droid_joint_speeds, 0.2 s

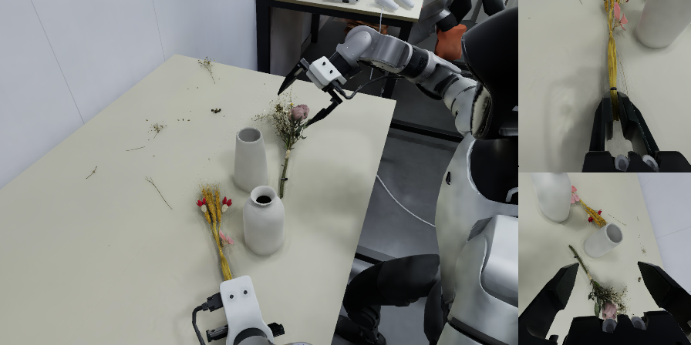R joints -52 -74 12 -12 20 37 61, 341 -171 187, 56 48 -67, 82 -29 49, 82. L joints -20 52 3 3 -18 29 -57, 309 201 21, 51 -59 -63, -76 -65 0, 8. Camera 172 432 606, 28 -66 -70, -92 -38 0

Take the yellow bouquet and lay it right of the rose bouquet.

[-0.21, -0.02, 0.19, 0.06, -0.19, -0.13, 0.09, 0.00, -0.35, 0.09, 0.00, -0.14, -0.12, 0.39, -0.02, 1.00]
